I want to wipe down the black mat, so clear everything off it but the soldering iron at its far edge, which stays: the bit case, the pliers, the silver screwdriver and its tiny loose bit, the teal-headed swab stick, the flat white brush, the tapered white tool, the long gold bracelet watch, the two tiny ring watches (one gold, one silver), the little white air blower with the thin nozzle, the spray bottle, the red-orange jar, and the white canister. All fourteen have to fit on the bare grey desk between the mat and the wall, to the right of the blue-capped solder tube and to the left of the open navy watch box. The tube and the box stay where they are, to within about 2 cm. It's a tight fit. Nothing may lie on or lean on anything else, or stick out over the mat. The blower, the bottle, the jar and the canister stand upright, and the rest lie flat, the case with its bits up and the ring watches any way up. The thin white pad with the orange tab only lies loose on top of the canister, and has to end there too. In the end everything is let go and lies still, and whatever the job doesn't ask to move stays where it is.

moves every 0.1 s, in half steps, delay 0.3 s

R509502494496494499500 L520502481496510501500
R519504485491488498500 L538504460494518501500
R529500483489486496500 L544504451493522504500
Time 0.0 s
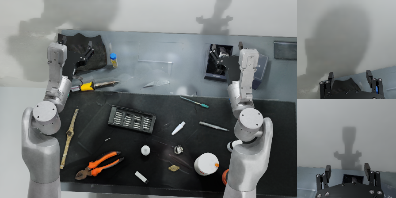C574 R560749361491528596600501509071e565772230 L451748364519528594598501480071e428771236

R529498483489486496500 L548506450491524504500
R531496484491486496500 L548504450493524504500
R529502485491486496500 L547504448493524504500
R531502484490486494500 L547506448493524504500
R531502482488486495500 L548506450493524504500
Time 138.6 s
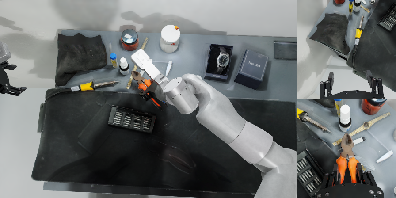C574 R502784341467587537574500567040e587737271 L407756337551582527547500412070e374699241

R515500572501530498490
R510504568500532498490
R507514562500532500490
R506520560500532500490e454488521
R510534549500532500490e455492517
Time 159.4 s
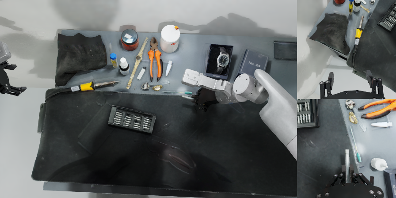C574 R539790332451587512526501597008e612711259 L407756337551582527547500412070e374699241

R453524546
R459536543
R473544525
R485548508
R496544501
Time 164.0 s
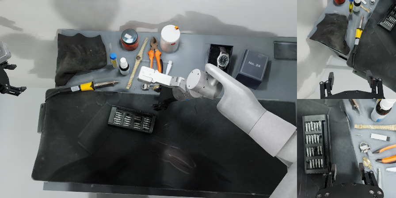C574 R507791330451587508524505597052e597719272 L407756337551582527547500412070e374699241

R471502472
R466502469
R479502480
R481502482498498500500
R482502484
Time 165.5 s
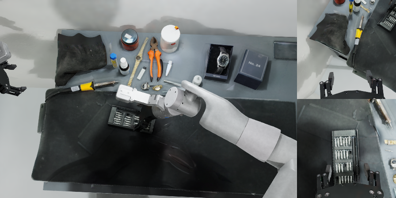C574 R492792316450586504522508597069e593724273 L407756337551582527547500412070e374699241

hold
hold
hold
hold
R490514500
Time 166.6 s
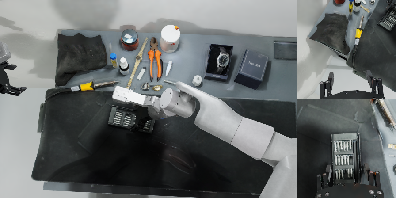C574 R489796316450586504522508597069e591725275 L407756337551582527547500412070e374699241

R498506490
R498502492
Re501492504
R501506498e500492502
R502508501
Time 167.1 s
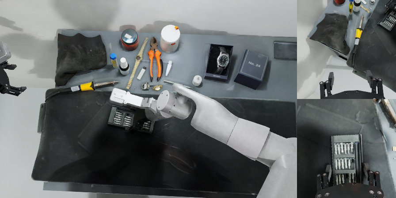C574 R487799316450586504521508597069e589727275 L407756337551582527547500412070e374699241

R502510500510500498500
R500510500518500496500
R501508494510500498487
R503506495502500500487
R506504499500500500490
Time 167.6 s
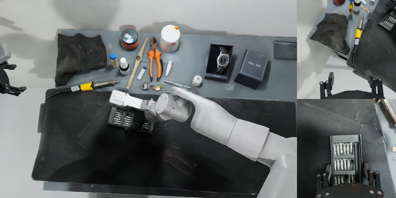C574 R487800316451587509522503598069e589727275 L407756337551582527547500412070e374699241

R506504499500500500490
R506504499500502498490
R503498497
R503492497
R501478498
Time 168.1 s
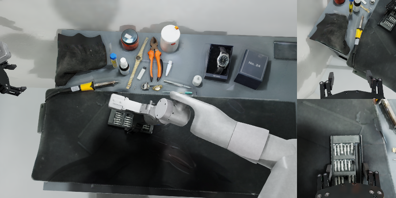C574 R487801316451586511521500598067e590727274 L407756337551582527547500412070e374699241

R499466502
R498452507
R499446504e508468508
R499464504e506474507
R500484508
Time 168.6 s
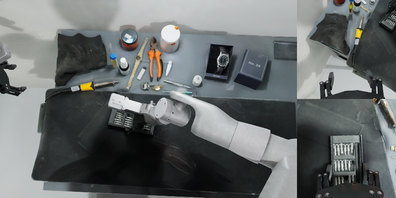C574 R488797315452587511522500598067e590726275 L407756337551582527547500412070e374699241

R500496502
R499494502
R499494502
R498496500
hold
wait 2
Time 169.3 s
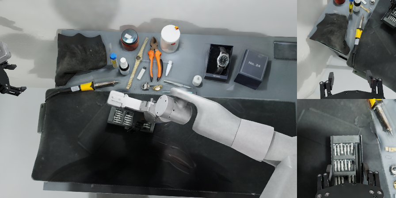C574 R488792315452587511522500598067e591723275 L407756337551582527547500412070e374699241

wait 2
R508476508500512500490
R514454517500526500490
R522450530500532502490
R528458532499534502490e514506489
R536466539498536500490e512498491
R542466548502534500490
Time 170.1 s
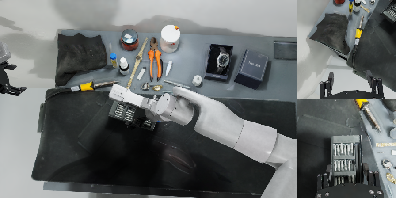C574 R490785319454587518534499594067e592724274 L407756337551582527547500412070e374699241

R541470550502534501490
R542478546500534500490
R542478546498536500490e510470506
R543478549500536500490e511452510
R551472560503536497490
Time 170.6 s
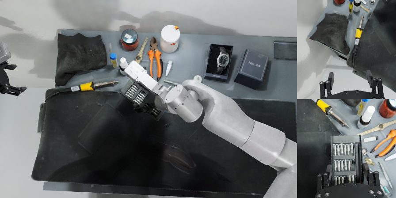C574 R499776330461586532563500578067e595726272 L407756337551582527547500412070e374699241

R546472557502536500490
R546476553502534500490
R544474553502534500490e496466511
R542476554500536500490e493464514
R546474555501536498490
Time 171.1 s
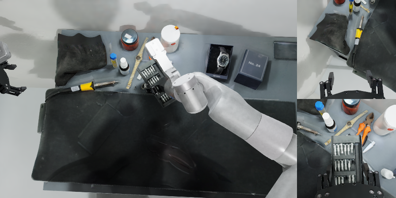C574 R511770342473587542585501553067e596719273 L407756337551582527547500412070e374699241

R542478554502534500490
R539482552502534500490
R541488552500536500490
R539492552500534500490
R541504552500534500490
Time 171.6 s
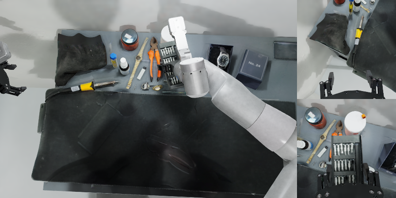C574 R523765355489587548597500522067e594714276 L407756337551582527547500412070e374699241

R539512550500536500490e473490517
R530536538500536500490e469500518
R522550530502534500490
R509566512500522498490
R500574502498512499490
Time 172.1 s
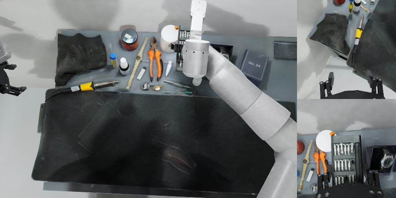C574 R534766368505587549599501489067e588713280 L407756337551582527547500412070e374699241

R496576499
R497576497
R497576497
R497574497
R497564497
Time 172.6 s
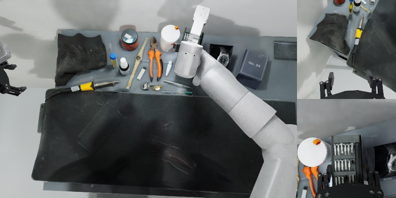C574 R536782372513587548597500474067e583719281 L407756337551582527547500412070e374699241

R499556496
R500544498
R498534499
R498524499
R498518499
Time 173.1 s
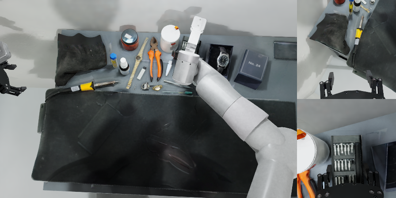C574 R536797372513587548597500474067e580724280 L407756337551582527547500412070e374699241

R498512500502500500514
R498506500
R498504499
R498504499
R498504499
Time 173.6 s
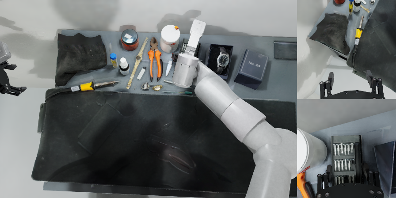C574 R536801372513587548596500474068e579726280 L407756337551582527547500412070e374699241

R498504499
R498498499
R498494500
R498488500
R500486500
R500482502
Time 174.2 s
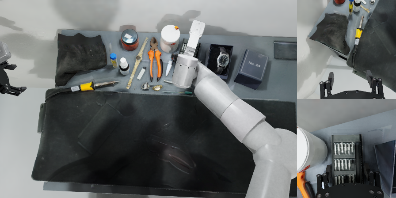C574 R536802371513586549597500474069e579726280 L407756337551582527547500412070e374699241

R504480501
R502474501
R502470501
R503462503
R503456503
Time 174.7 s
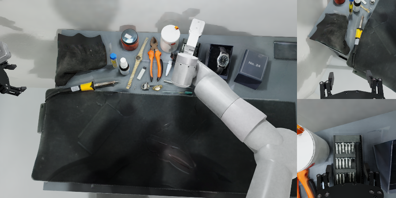C574 R535798371513586549597500474069e580725280 L407756337551582527547500412070e374699241

R503470503
R503488503
R504498499
hold
hold
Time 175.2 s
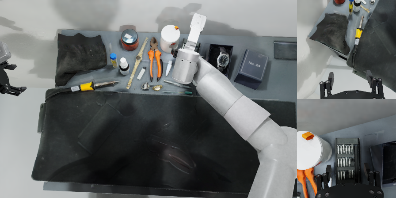C574 R535791371513586549597500474069e581722281 L407756337551582527547500412070e374699241

R511474495500488500500
R520450489500478500500
R539444484502474500500
R546450479504472499500
R558458474504474499500
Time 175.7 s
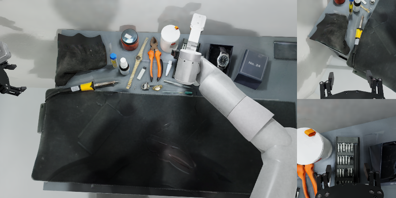C574 R536788370510587549598500480069e585721279 L407756337551582527547500412070e374699241

R559464470504474499500
R564468468504474499500
R564470468502474500500
R564472468502474500500
R562472467502474500500
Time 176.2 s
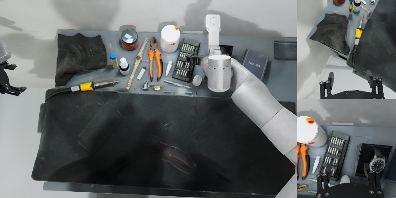C574 R547777363496586552600500507069e602714269 L407756337551582527547500412070e374699241

R564474466502476500500
R564474466502476501500
R563474464502474501500
R564474466502474500500
R562476465502474500500
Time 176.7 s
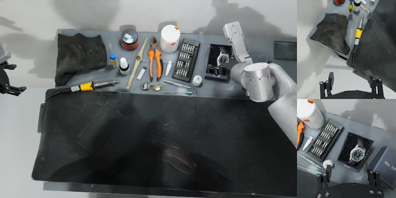C574 R561771354482585550594500533069e615709254 L407756337551582527547500412070e374699241

R562474467502474501500
R564474468502476501500
R564472468502476501500
R562472467502476501500
R562474469502476500500
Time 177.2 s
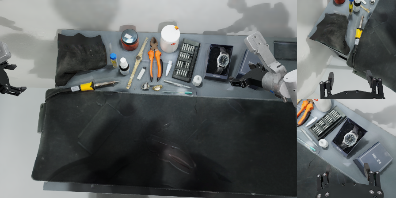C574 R575765344468584544582501558069e622704240 L407756337551582527547500412070e374699241

R539484484502486500500
R534486488502490501500
R534486478502482501500
R542486480502486500500
R524490490500494500500
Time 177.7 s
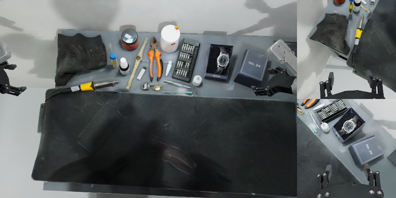C574 R588760337459583538568500573069e624701233 L407756337551582527547500412070e374699241

R519492493500494500500
R518492490500490500500
R519494491500492500500
R517494492502494500500
R515496492500494500500
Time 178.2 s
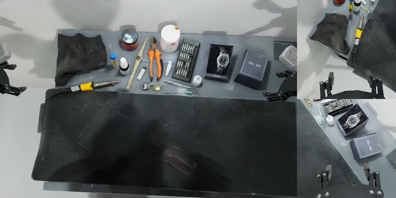C574 R594757333454582533559500581069e625701231 L407756337551582527547500412070e374699241

R517496492
R515496494500496500500
R511494495502494500500
R510498498
R504500499
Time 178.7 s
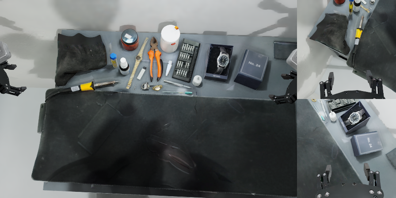C574 R598756331452582531555501584069e625701231 L407756337551582527547500412070e374699241

hold
hold
hold
hold
hold
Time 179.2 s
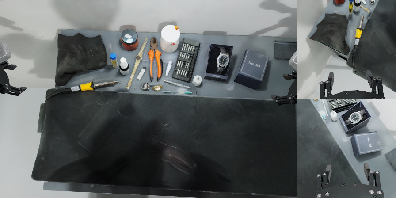C574 R599755330451582531553500585069e625701230 L407756337551582527547500412070e374699241

hold
hold
hold
hold
hold
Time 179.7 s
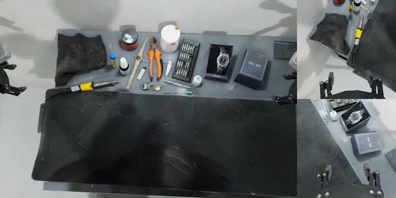C574 R599755330451582530553500585069e625701230 L407756337551582527547500412070e374699241

hold
hold
hold
hold
hold
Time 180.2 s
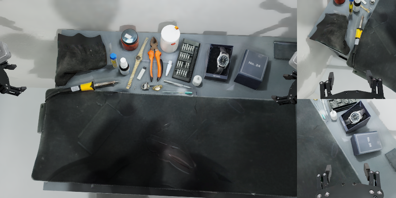C574 R599755330451582531553500585069e625700230 L407756337551582527547500412070e374699241

done
